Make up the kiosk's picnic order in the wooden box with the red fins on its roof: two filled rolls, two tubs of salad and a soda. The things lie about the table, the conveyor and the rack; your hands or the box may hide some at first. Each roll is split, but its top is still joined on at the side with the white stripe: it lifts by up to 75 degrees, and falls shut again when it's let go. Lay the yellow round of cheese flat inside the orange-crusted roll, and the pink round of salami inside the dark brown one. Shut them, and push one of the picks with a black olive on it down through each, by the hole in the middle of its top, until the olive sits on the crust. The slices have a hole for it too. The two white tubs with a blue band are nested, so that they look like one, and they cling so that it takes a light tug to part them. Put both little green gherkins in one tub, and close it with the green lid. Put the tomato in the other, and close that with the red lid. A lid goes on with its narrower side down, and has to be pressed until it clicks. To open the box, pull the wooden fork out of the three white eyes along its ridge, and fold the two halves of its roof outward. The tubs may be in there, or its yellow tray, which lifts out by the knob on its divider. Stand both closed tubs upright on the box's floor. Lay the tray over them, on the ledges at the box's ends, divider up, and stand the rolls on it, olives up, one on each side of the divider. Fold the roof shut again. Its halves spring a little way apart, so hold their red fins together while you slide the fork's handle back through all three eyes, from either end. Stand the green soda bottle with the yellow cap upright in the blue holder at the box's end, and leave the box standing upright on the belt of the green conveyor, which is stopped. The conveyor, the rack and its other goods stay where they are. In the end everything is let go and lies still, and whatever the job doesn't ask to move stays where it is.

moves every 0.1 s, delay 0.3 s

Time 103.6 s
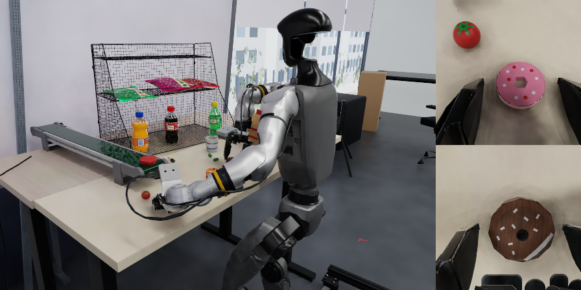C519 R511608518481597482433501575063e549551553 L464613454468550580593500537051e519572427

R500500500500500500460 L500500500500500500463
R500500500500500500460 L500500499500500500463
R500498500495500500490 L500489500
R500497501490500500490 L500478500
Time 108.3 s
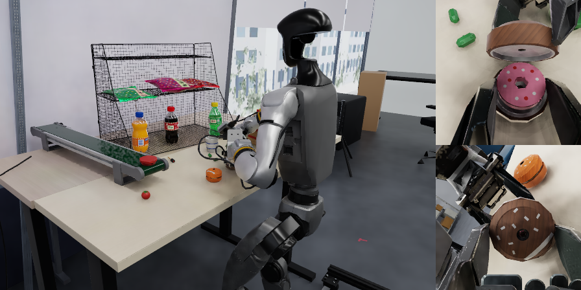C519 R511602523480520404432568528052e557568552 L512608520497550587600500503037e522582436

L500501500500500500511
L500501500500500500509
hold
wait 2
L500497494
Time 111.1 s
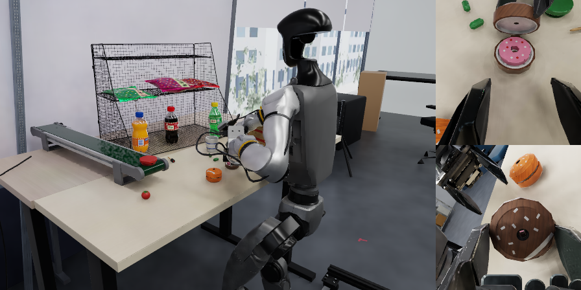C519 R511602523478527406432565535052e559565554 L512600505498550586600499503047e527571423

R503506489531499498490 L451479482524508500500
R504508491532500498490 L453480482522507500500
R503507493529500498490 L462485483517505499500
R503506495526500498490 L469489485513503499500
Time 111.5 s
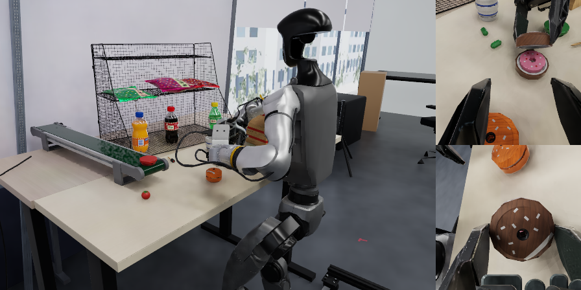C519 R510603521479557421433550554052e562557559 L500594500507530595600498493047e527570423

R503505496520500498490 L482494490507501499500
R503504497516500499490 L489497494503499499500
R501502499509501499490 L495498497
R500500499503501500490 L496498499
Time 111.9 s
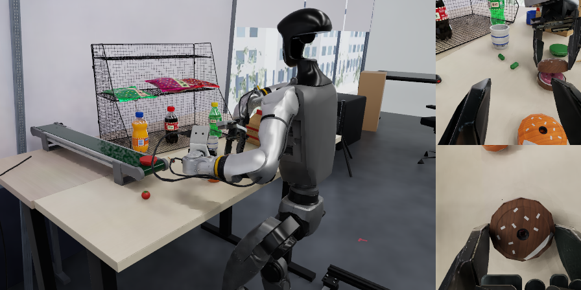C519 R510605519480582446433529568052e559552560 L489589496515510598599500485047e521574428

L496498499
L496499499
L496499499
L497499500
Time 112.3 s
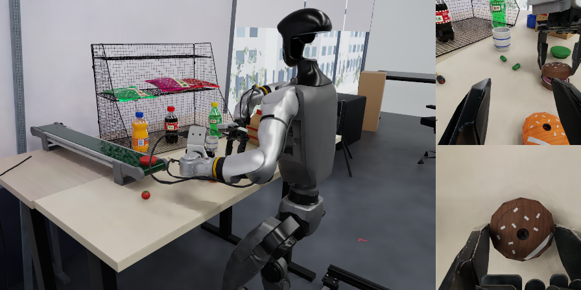C519 R511606519481587455433522571052e557551559 L488588495515509598599500485047e521575428

L499499500
hold
hold
hold
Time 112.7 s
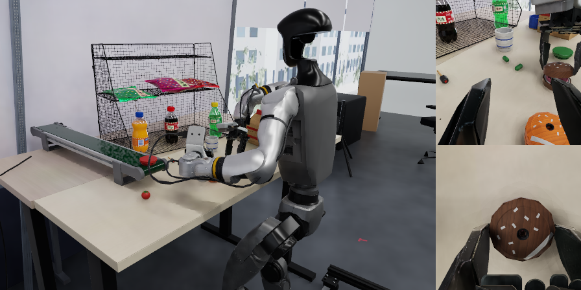C519 R511606519481587455433521571052e557551559 L487588495514509599599500486047e520575428

R500500500500500500520 L494503507498496500491
R500500500500500500520 L487505514496493500491
R500500500500500500517 L478509527492486499495
L472513534489482498500
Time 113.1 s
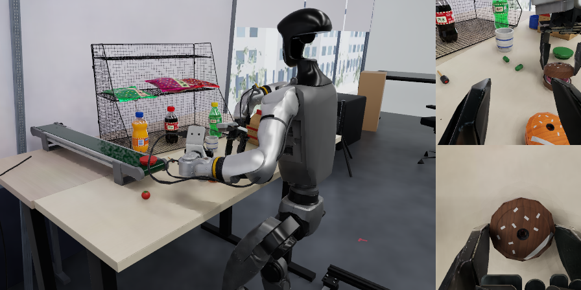C519 R511606519480587455433522571053e557551559 L486588495513509599599500487044e520575429

R501491501 L468515539486477497500
R502481503 L466518541485474497500
R503468508 L467518540485474497500
R504461510500500501500 L468519538485476497500
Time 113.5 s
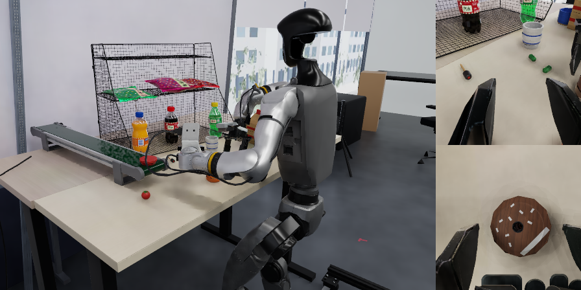C519 R511606519480587455433522571070e557550559 L477590504496517598600498505039e516576432

R505465520499503505500 L473520532486480497500
R505471528497505509500 L476520527488483498500
R504476544496509515500 L484525516492489499500
R502478552495510520500 L491527509495494500500
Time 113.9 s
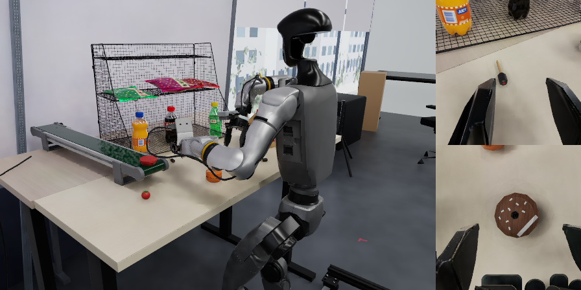C519 R512595523478587456434520572070e561544561 L465594518468532589594497534039e510579442

R502478560496513525500 L496518503497498501500
R500476559496513527500 L499505504
R498473560497512529500 L500497504500501503500
R499473561497512528500 L500495505501501503500
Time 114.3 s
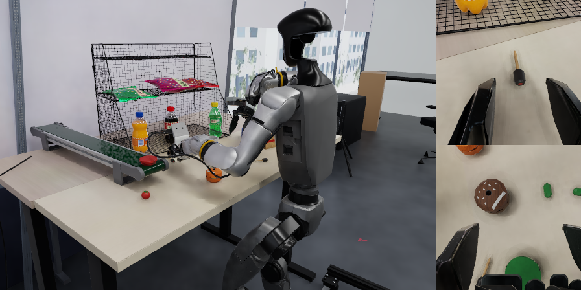C519 R514587539459579454442516580070e577541564 L460603523458542581588497547039e508581451

R501475558497512524500 L500496505501501503500
R501477554498511521500 L501496504
R501480543498509517500e502512500 L501497503
R502484536498507513500e499512500 L501497503
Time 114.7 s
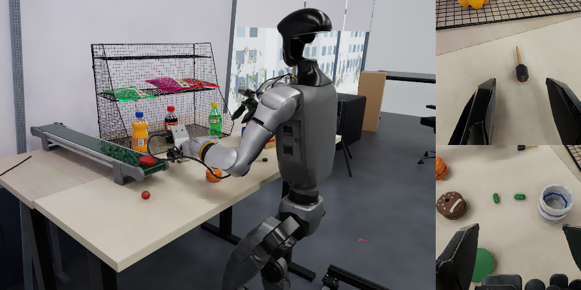C519 R515581560430560460454505588070e590542563 L459604523458542580588498547039e508581451

R501489521499504507500 L501498502
R500491513501502504500
R501497504
R500497503
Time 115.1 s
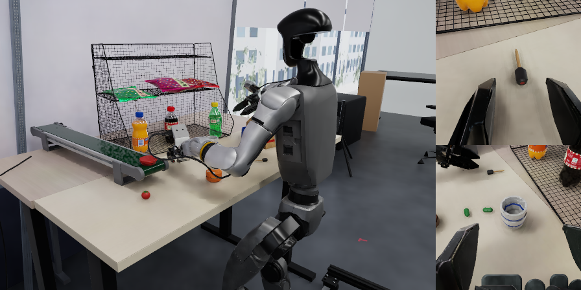C519 R515575575417544466463500593070e592545562 L460604524458541581588500547039e508581451

R500498502
R500498502
R500498501
hold
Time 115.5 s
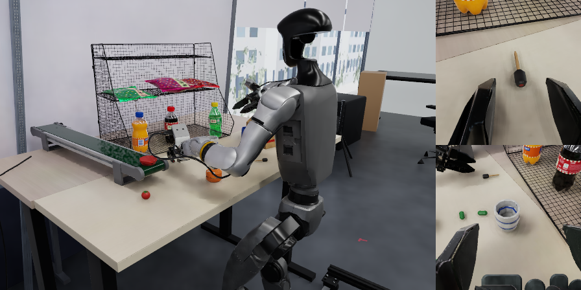C519 R515575575416543466463500593070e591546563 L460603524458540581589500546039e508581452

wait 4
L499507505500496499500
L497513510500493499500
L494519514499492500500
L491520514499493501500
L492519511499496501500
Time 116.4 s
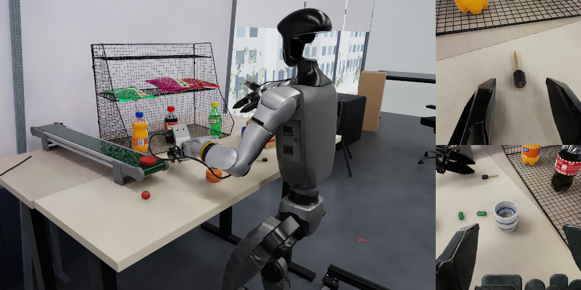C519 R515574576416543466463500593070e591546563 L460605525456540580587499549039e508582453

L493516507
L496509504
L498504502
hold
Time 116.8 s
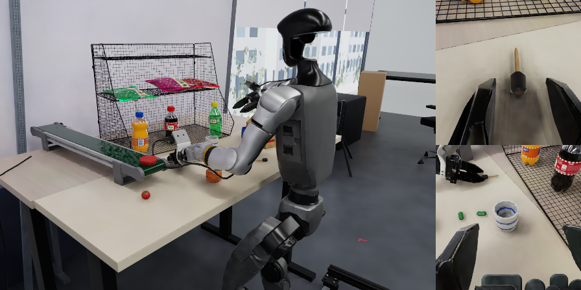C519 R515574576416543466463500593070e591546563 L458611530450541577584499555039e509584459

L501499503
L501499503
L501499503
hold
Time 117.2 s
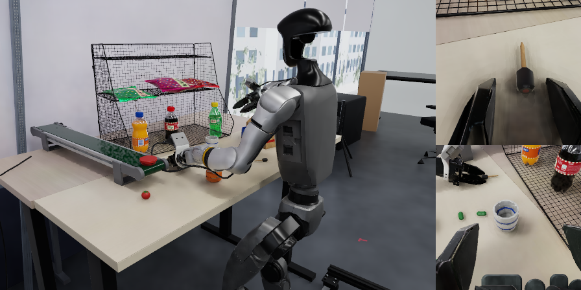C519 R515574576416543466463500593070e591546563 L457613530449541576583499556039e509584461

hold
hold
hold
hold
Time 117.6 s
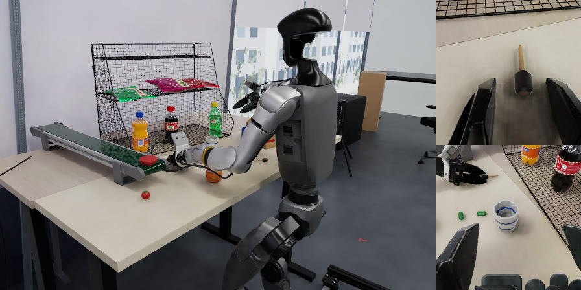C519 R515574576416543466463500593070e591546563 L457613531450541576584500555039e509584461

L500500500500500500461
L500500500500500500461
L500500500500500500475
L500500500500500500489
L500500500500500500489
L500500500500500500489
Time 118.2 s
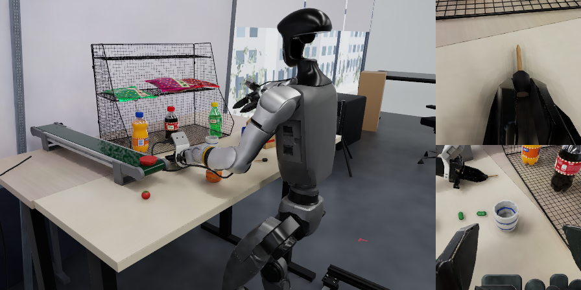C519 R515574576416543466463500593070e591546563 L457613531450541576584500555012e509584461

L500489500
L500479500
L501468499501503503490
L501463498501506506490
L503469498502512511490
L505480498503517514490
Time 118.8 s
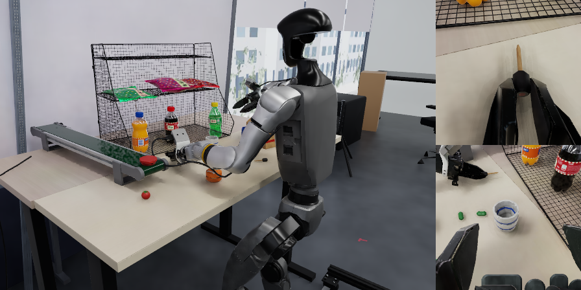C519 R515574576416543466463500593070e591546563 L457609531451541577584501554012e508583460

L506487497504521519490
L506493495503523521490
L508496492501524522490
L510496490499525523490
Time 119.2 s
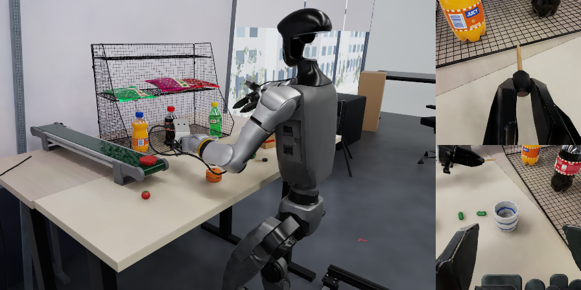C519 R515574576416543466463500593070e591546563 L458599531458532585591512540012e506580456

L513493487497525523490
L515493485495525522490
L517493482494525521490
L518492482493525521490
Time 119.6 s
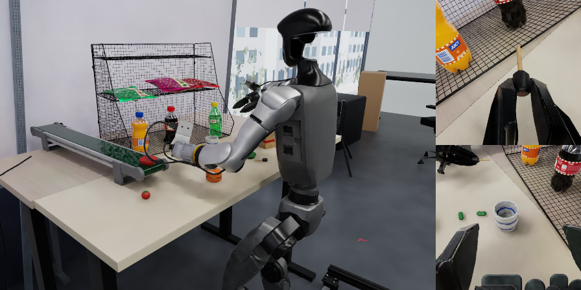C519 R515574576416543466463500593070e591546563 L462597528481524595592539508012e503577453

L519492480491524521490
L519492480491524521490
L519491479490523520490
L519490480490524520490
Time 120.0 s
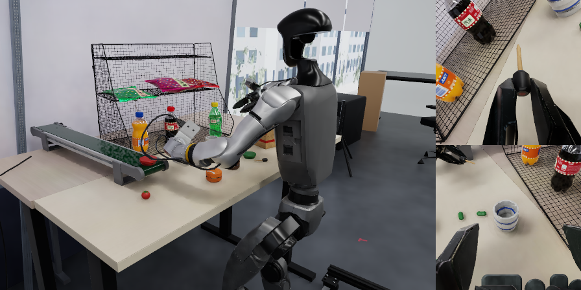C519 R515574576416543466463500593070e591546563 L468595523502530595579558480012e501574451

L519491478489523520490
L520490479489523520490
L520491479489523520490
L520490480489523521490
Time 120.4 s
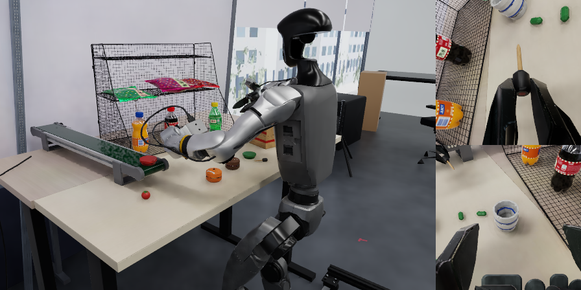C519 R515574576416543466463500593070e591546563 L475592516521545587553570451012e498568448

L519491480489522521490
L519491479489522521490
L518491481490522521490
L517491481490522521490
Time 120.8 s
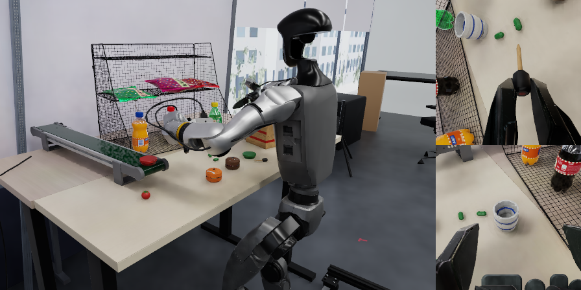C519 R515574576416543466463500593070e591546563 L482589509530564571517569430012e496562445

L517492481490521522490
L516492481490520523490
L514492483492519524490e502476490
L512492486494519525490e502475491
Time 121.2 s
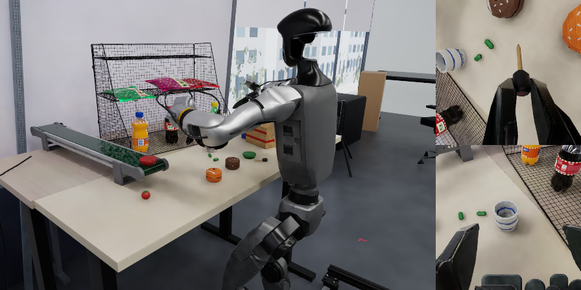C519 R515574576416543466463500593070e591546563 L489587502528581552478558421012e496555442

L509496488495518526490
L507497491496518526490
L503498494498516527490
L500498496500515527490
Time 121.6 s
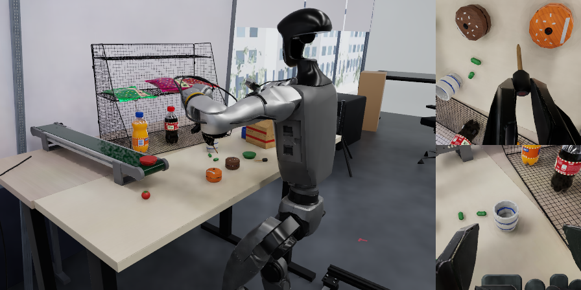C519 R515574576416543466463500593070e591546563 L494584496512592537444537426012e496548439

L499502496500512524490
L498505497500510521490e504496494
L498514498501505514490e503503495
L497522498500502507490
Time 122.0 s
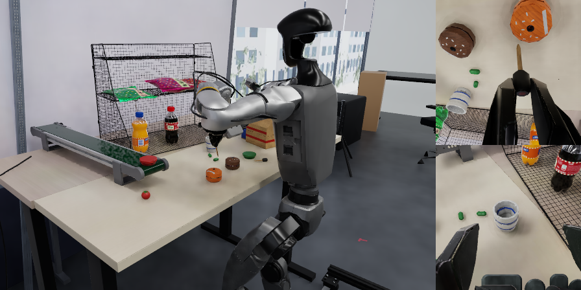C519 R515574576416543466463500593070e591546563 L496584494490594533420513441012e497546437

L498517500
L495506501
L497502499
L498501499
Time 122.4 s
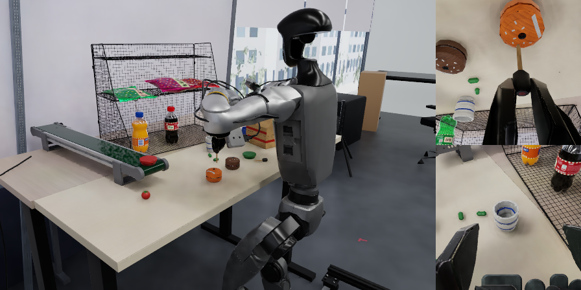C519 R515574576416543466463500593070e591546563 L497589493479591535414500448012e498547436

L498501499
L498501499
hold
hold
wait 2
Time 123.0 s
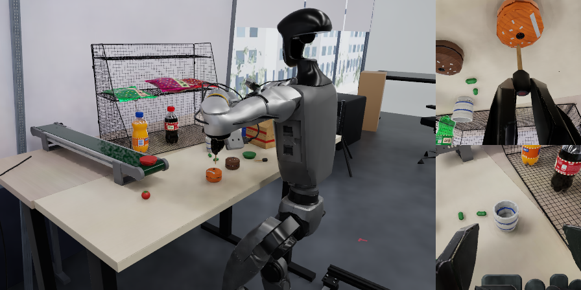C519 R515574576416543466463500593070e591546563 L496590493478591535414499448012e498549436

hold
L499504500
L497508500
L497511501
L498512500
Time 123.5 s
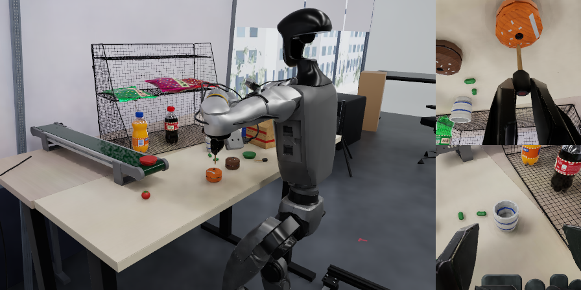C519 R515574576416543466463500593070e591546563 L496590493479591535415500448012e498549436

L499512500
L499512500
L500508500
L500504500
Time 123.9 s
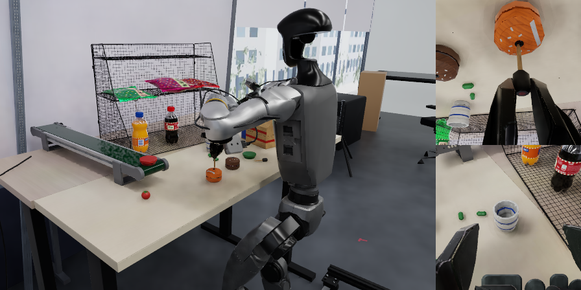C519 R515574576416543466463500593070e591546563 L495594493479591535415500447012e498552436

hold
hold
hold
L501503500
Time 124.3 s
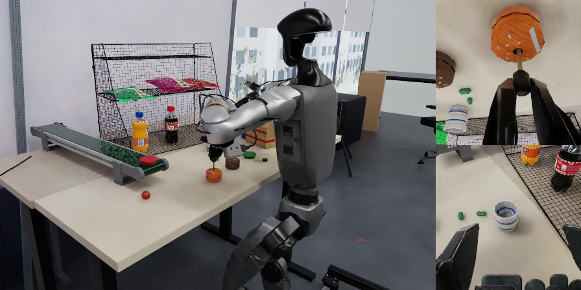C519 R515574576416543466463500593070e591546563 L495596493478591535415500447012e499554436

L501506500
L501508500
L500506499
L500506499
L500507500
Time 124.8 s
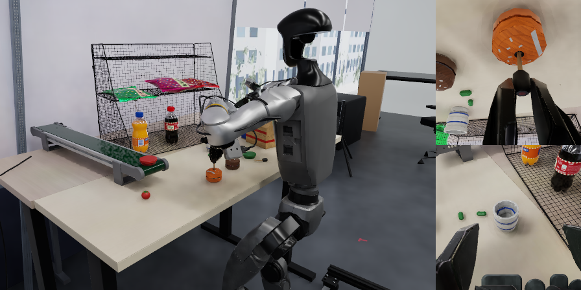C519 R515574576416543466463500593070e591546563 L495598494478591535415500447012e499555436

L500508500
L500507500
L500507499
L500508500
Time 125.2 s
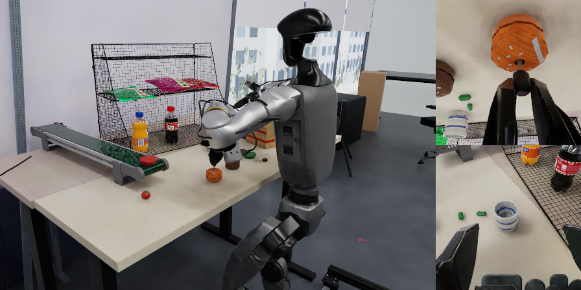C519 R515574576416543466463500593070e591546563 L495600493478591535415500447012e499556436

L500508500
L500505500
L500500500
L500500500500500500490
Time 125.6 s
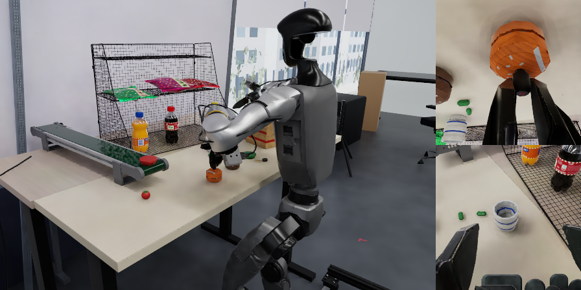C519 R515574576416543466463500593070e591546563 L495602494478591535415500447012e500558436

hold
hold
hold
hold
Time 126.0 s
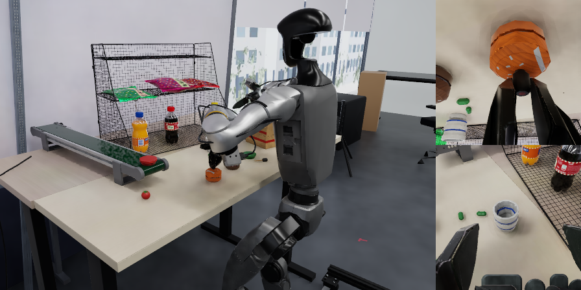C519 R515574576416543466463500593070e591546563 L495602494478591536415500447012e500559436

R500496493500501500469 L501501499500500500524
R501492487500502500469 L501501499500500500524
R508492474499502501482 L500500500500500500518
R515496467 L500498502
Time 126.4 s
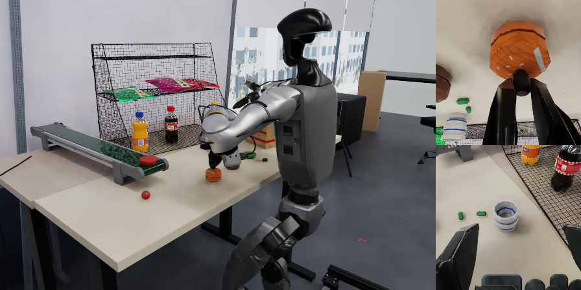C519 R515574576416543467463499593064e592545562 L495602494478591536415500447015e500559436

R523500457498501501500 L500489500
R526501450498501502500 L502480498
R530512448498501502500 L502470498501499498500
R529520448497500503500 L501465499501497496500
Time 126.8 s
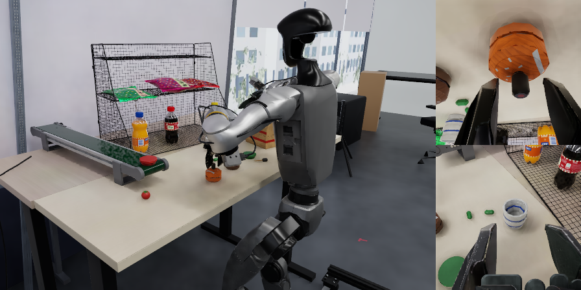C519 R522572567415544471467498594040e600537558 L494602494477591535415499447034e500557436

R529530453497499503500 L495472504502491492500
R530537457498500502500 L489480508503487489500
R531544461 L480491513503480484500
R531547464 L475496516503477482500
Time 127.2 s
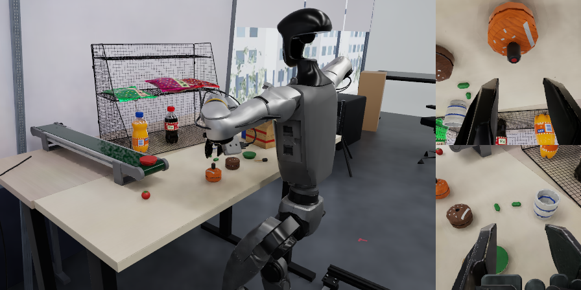C519 R531576553414543473470499595040e605529553 L494592493477591535416500446034e498551435

R528546469 L473500517503474479500
R526543472 L474502515503473479500
R520537480 L476502513503472479500
R515532487 L478501511504472480500
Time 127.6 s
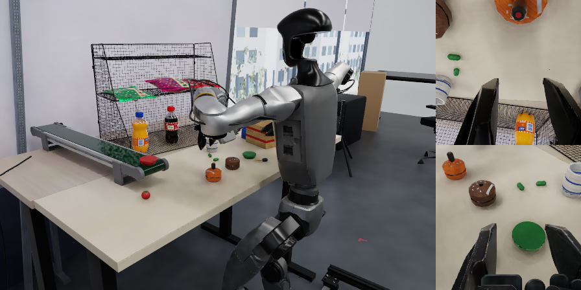C519 R540591542412540474471499596040e606535554 L487588499485592536431516430034e496550440

R510521491 L480500511504472480500
R509513493498499497500 L481499510504472480500
R508506492497499497500 L483497511505473480500e496496508
R507505491497500498500 L484497510505473481500e497495506
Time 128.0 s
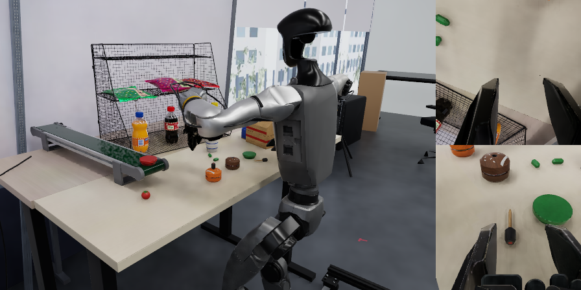C519 R544602538412540474470497595040e607545555 L479589503496593536462532413034e493552445

R507504491497500498500 L486497510505473481500
R506504491497499498500 L487498509505472480500
R504503493498499498500 L487496510506472480500
R503502495 L486495509506473481500
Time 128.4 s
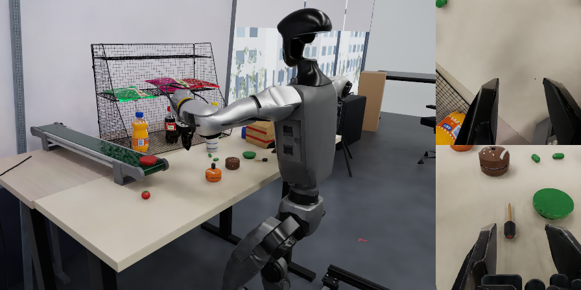C519 R545603538412541474470497595040e607547555 L474590506505592540499540408035e492552448

R502501497 L486494509506473481500
R502501499 L487494509505473481500
L488494508505472480500
L488494508506472481500
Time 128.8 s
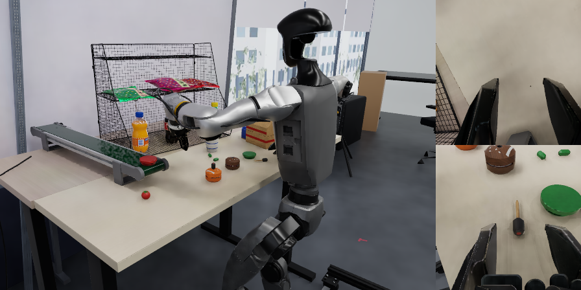C519 R546604536413541473470499595040e607547555 L470591508512588547538540416035e492554450

L489494507506472481500e499497500
L490495506506472481500e500497499
L494496503505473481500
L496495502505473481500
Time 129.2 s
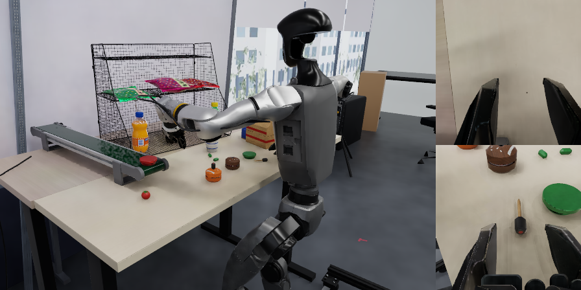C519 R546604536413542473470499595040e607547555 L467591510515582555570530436035e492555451

L498494501505476483500
L499493501505478485500
L499493500505482488500
L499493500504486491500
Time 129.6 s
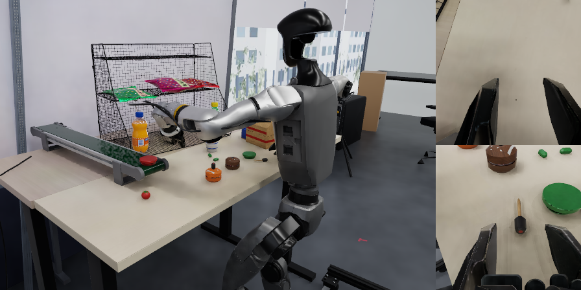C519 R546604536413542473470499595040e607547555 L466592511514576563592513463035e492555449

L498492501503492496500
L497492502502496499500
L497493502
L497494502
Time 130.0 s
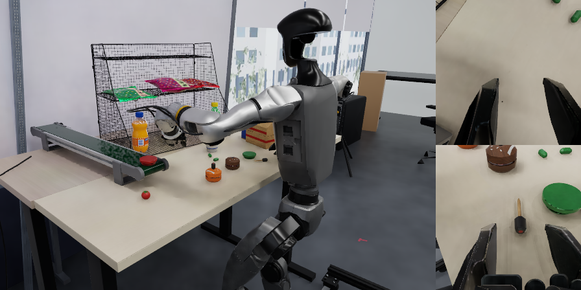C519 R546604536413542473470499595040e607547555 L466592510512572568599500483035e493556447

L497493502
L497493502
L497494502
L498496501
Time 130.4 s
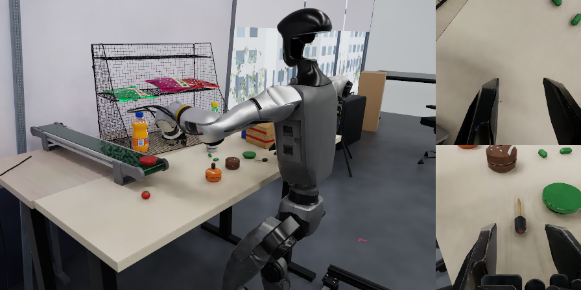C519 R546604536413542473470499595040e607547555 L466591510511572569599499485035e493556447

L499498500
hold
hold
hold
